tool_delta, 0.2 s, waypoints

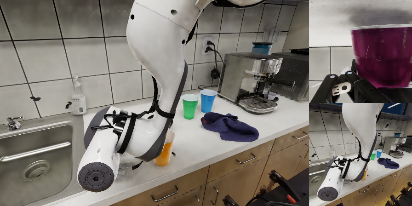R -188 391 530, -21 37 91, -97 1 -23, 73. Camera 451, 0 43 90, 100 1 0

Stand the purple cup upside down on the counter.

R504502503499499501514
